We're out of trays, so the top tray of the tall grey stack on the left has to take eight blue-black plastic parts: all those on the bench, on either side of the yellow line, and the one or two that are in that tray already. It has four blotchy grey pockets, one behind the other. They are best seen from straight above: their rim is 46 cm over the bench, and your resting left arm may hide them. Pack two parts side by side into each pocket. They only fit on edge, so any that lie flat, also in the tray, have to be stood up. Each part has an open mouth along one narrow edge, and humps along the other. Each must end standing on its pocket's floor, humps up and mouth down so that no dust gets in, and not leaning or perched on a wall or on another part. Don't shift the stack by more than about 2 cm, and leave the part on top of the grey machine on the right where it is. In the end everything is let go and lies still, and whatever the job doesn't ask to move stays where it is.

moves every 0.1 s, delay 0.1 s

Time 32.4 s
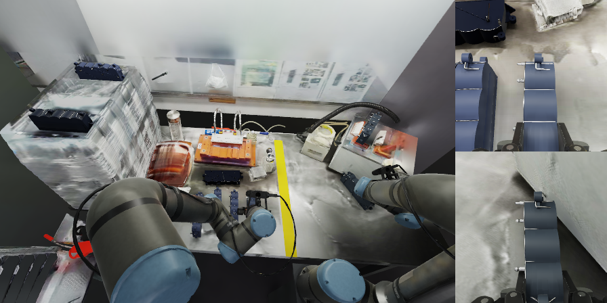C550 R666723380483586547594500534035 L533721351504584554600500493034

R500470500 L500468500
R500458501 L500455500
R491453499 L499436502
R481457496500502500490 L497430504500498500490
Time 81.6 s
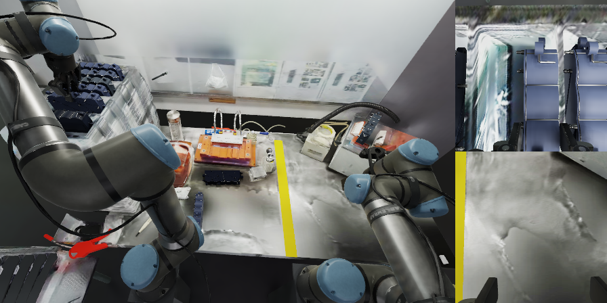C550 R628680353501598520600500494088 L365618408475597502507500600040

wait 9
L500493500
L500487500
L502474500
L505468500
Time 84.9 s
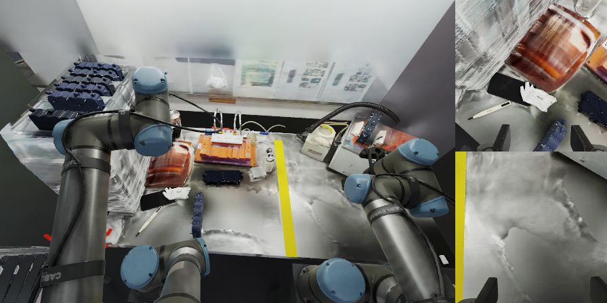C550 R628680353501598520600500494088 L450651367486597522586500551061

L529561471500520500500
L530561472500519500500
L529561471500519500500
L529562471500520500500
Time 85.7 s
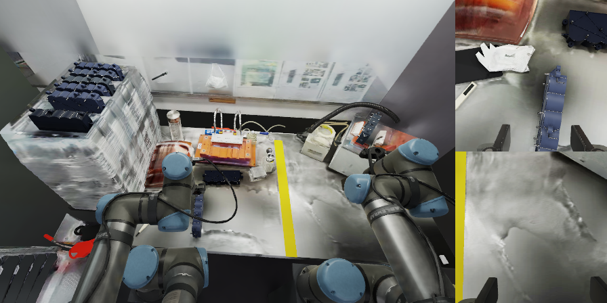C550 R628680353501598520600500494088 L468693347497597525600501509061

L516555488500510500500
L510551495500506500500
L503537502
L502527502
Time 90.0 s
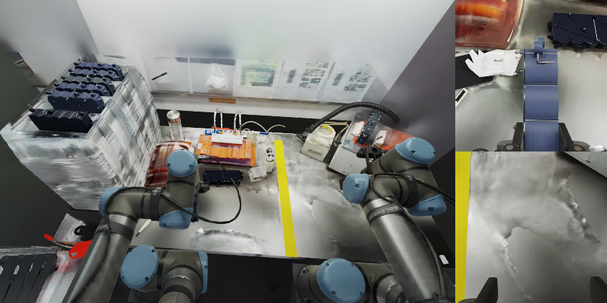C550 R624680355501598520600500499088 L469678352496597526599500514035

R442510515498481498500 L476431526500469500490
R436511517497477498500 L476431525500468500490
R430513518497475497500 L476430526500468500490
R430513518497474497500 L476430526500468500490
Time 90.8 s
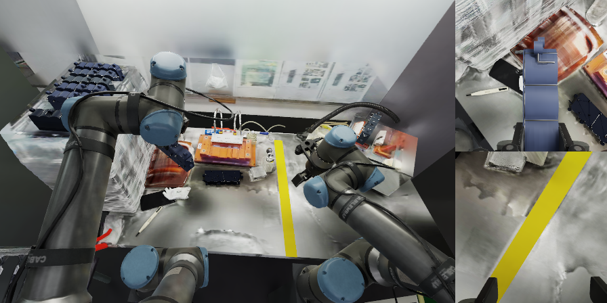C550 R573689369496599512581496558088 L452625372478597514554500584035

R429512519497473497500 L472433526500469500490
R429512519497473497500 L467435526500470500490
R429512518498473498500 L455443525500474500490
R429512518498473498500 L448451523500477500490
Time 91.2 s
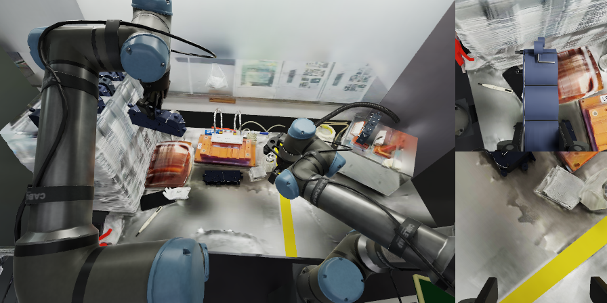C550 R548693377496600508557496582088 L439603382475597505521500598035

R429512518497473498500 L436466520500483500490
R429512519497474497500 L431476518500487500490
R429513518497474497500 L425492514500494500490
R430513518498475497500 L425500512500497500490
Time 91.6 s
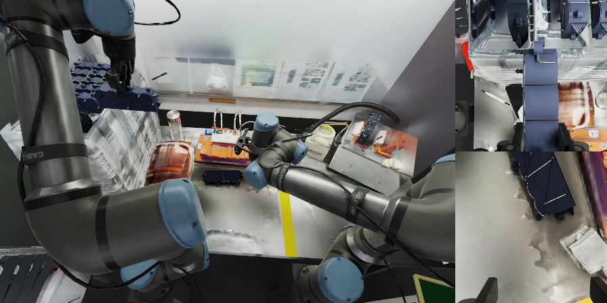C550 R526697384497600504531497595088 L417595388474597501507501600035

R432516518498476497500 L423507510
R433519519498478498500 L423508510
R446529518498483498500 L423507510
R457535517498488499500 L424507511
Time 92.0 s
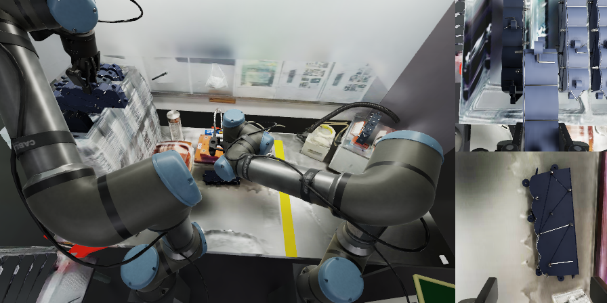C550 R501705392500600501502499600088 L386598393474597501506501600035

R473542514499494499500 L430506510
R479543513500497500500 L437506509
R489535509 L456504506
R492525507 L470503505
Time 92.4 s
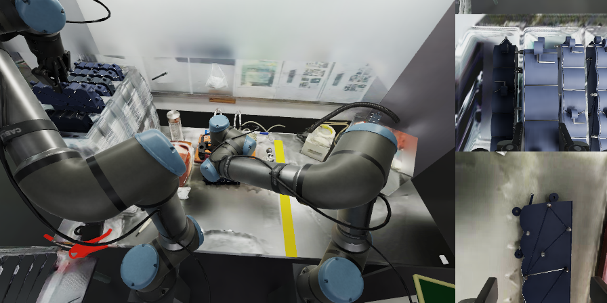C550 R495718396500600500498500600088 L367601396474597501506501600035

R497511503 L488500503
R498506502 L494499502
hold
hold
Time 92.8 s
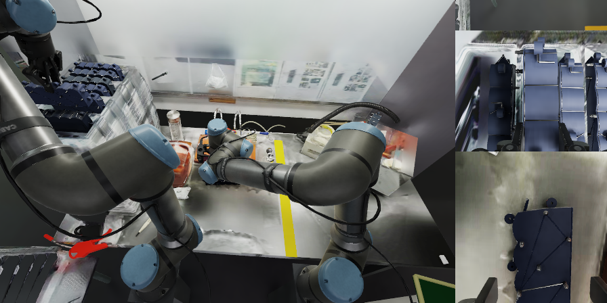C550 R494721397500600500498500600088 L364601397474597501506500600035

hold
R497505501 L501505501
R494510501 L501511500
R491516500 L502518500
R490519500 L501519500
R493519500 L501520499
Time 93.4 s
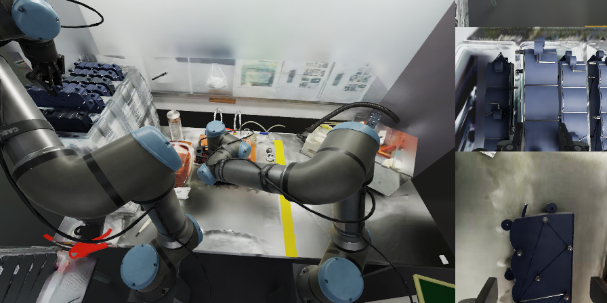C550 R491726397500600500498500600088 L364607397474597501506500600035

R496517500 L501520497
R499516499 L501518497
R500516499 L500517497
R500515499 L500514498
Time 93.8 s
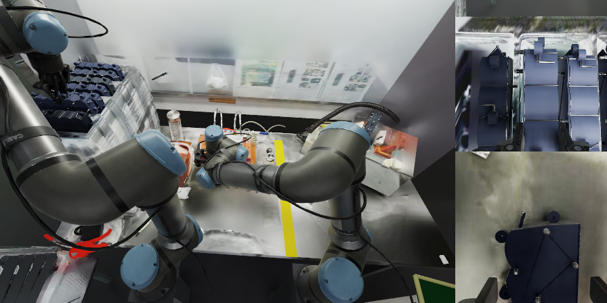C550 R491731397500600500498500600088 L364613396474597501506500600035

R500513499 L500513498
R500509499 L501511500
R501505499 L501510500
R500501499499500500460 L501506500
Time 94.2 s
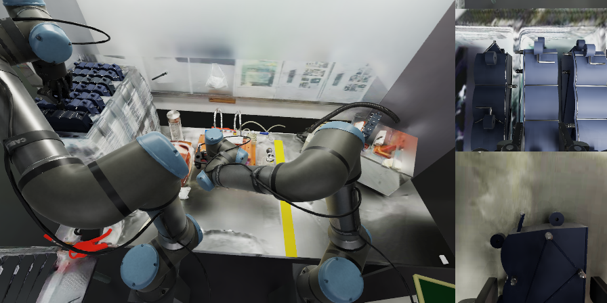C550 R490734397500600500498500600088 L364617396474597501506500600035

R500501499500500500460 L501502500
R500501499500500500460
R501501500500500500460
R502499498499500499460
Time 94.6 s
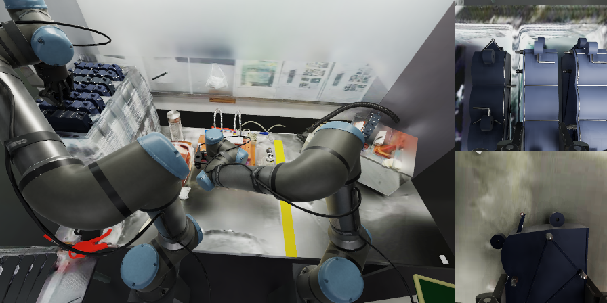C550 R490734397500600500498500600068 L364618396474597501506500600035

R501499499500500499460
R501498499500500499460
hold
hold
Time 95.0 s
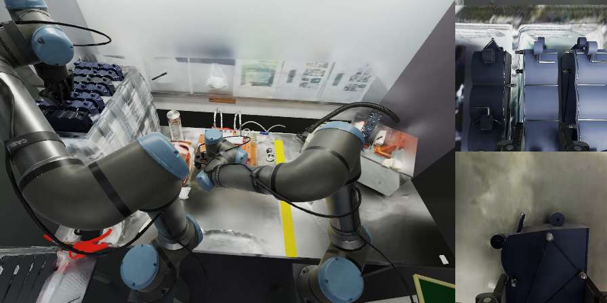C550 R491734397501600500498500600068 L364618396474597501506500600035

hold
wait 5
L500501500500500500514
L500501500500500500506
L500501500500500500506
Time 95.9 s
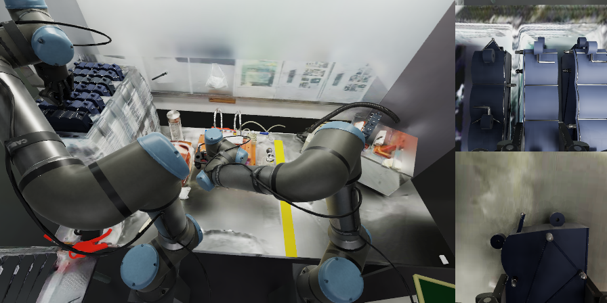C550 R491734397501600500498500600068 L364618396474597501506500600039

L499500500
hold
hold
hold
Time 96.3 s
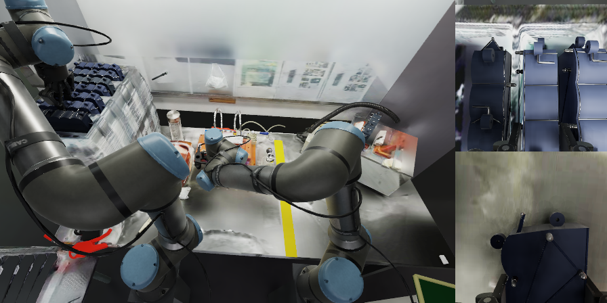C550 R491733397501600500498500600068 L364618396474597501506500600040

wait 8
R500493499
R500486499
R499469497
R499457496
R499446495499502501490
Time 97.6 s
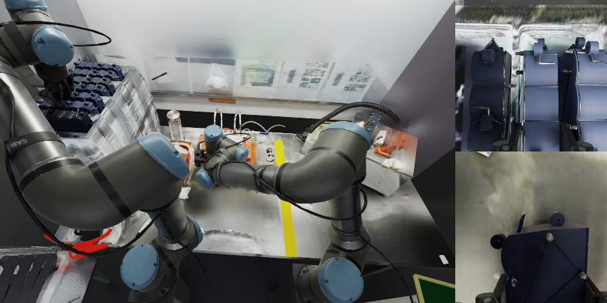C550 R491722396501600500498500600068 L364618396474597501506500600040

R500445495499504501490
R500449492496513502490
R501453491495520502490
R501461489493526503490
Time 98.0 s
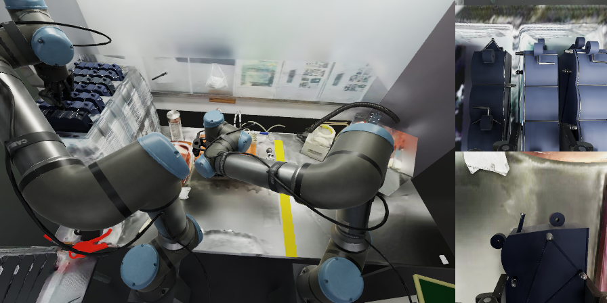C550 R491704393498600495515505599068 L364618396474597501506500600040

R502467490493527503490
R502471490492528503490
R502472491492528503490
R502471491492527504490 L500493500
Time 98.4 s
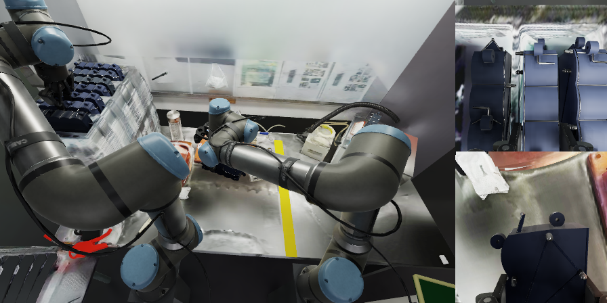C550 R491693390491599488547515587068 L364618396474597502506500600040

R502472491492527505490 L500487500
R501472491492526507490 L503473499
R501474491492526509490 L506465499
R501475492492525511490 L519468498500504500500
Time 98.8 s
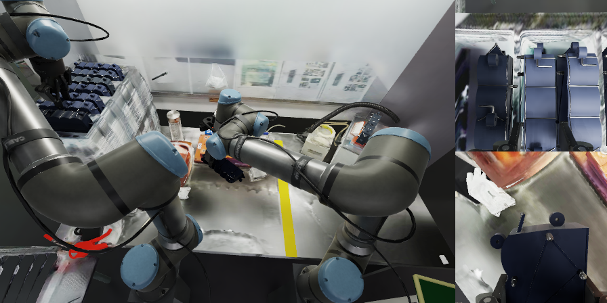C550 R491684387479596484568526568068 L364610396474597502506500600040

R501476492492525512490 L530479497500507500500
R501477492492524513490 L551491494500513500506
R501478492492523515490 L564494492500516499506
R501479494493523516490 L575498491500519499511
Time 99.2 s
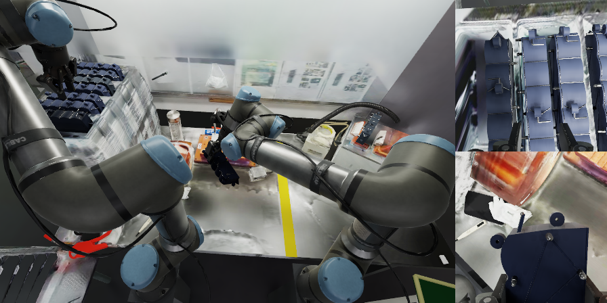C550 R491674384455588485579547538068 L383605394475597506522500597046

R501480494493522517490 L576497491500519500505
R500480494494522517490 L577499490500520500509
R501480494494521518490 L577499490500521500505
R500480494495520520490 L576502488500523500508
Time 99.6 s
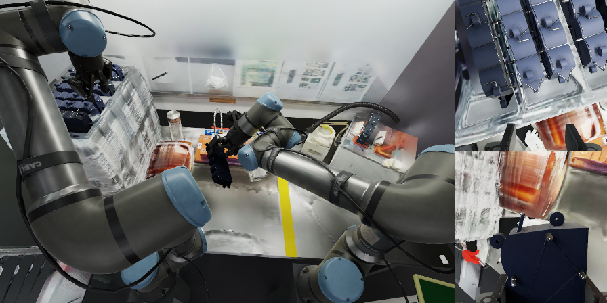C550 R491667382436577493575564516068 L406604390477597511543500590055

R501481495496519521490 L576504488500525500500
R500482495498517523490 L574508485500528500505
R501483495499516523490 L573510485500531500500
R501485495501515524490 L568514484500533501500
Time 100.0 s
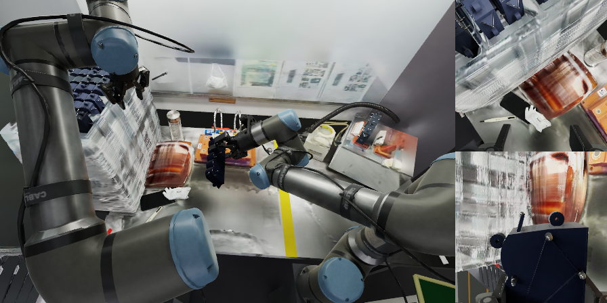C550 R491659380417556508556583500068 L433607385482597518571500571060

R501487496502514524490 L565515484500534501500
R500488497503514524490 L559517484500534500500
R500488497503513525490 L556517484500534500500
R501488497504513524490 L553518484500534500500
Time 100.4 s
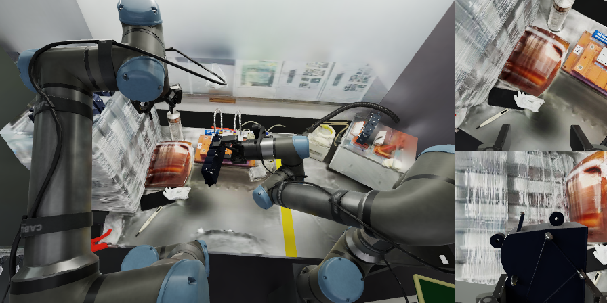C550 R491653379407523528523597497068 L457614378492597524595500530061

R501489497504512524490 L554518483501534500500
R501492497503510518490 L554518483500534500500
R500495498502507514490 L555518483500534500500
R500499499501503506490 L554520484500533500500
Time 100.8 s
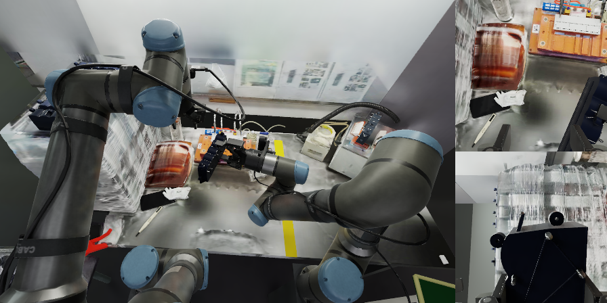C550 R491649378408502539502600500068 L474620372501597525600500493061

L554523484501532500500
R500503500 L541532490500524500500
L528539496500516500500
L512535501500506500500
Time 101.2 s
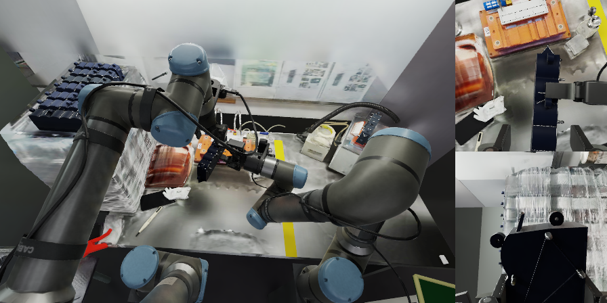C550 R491649377408500539500600500068 L489631368509597524593500462061

L506525502
L501510502
L500504501
hold
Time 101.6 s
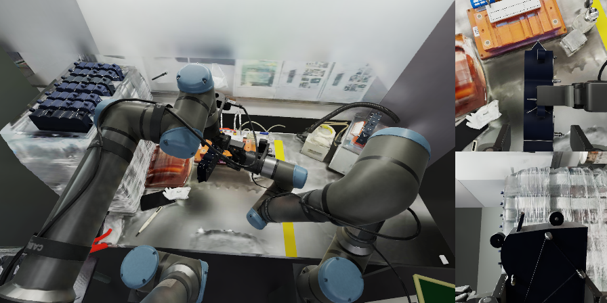C550 R491650378408500539500600500068 L491637369510597524592500460061

hold
L500504501
L500509502500501500500
L500514502
L500514502
L501513501
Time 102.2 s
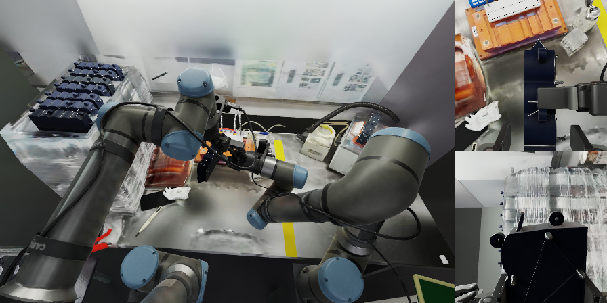C550 R491650378408500539500600500068 L491642369510597524591500460061

L501512501
L501507500
L500503500
L500500500500500500460
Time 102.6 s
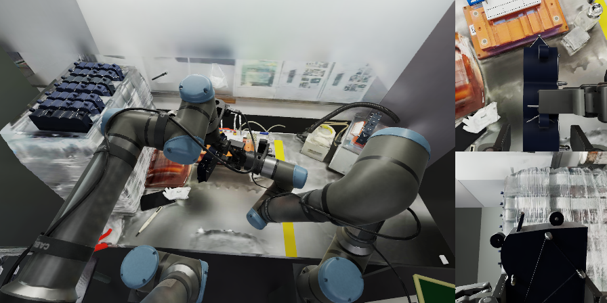C550 R491650378408500539500600500068 L491644370510597524591500460060

L500500500500500500460
L500500500500500500460
L500500500500500500460
L500500500500500500466
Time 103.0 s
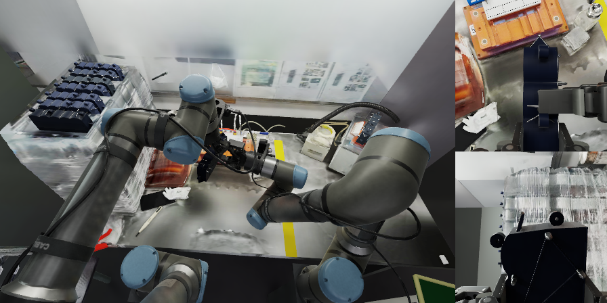C550 R491650378408500539500600500068 L491644370510597524591500460035

L500500500500500500466
L500500500500500500466
hold
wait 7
R500500500500500500520
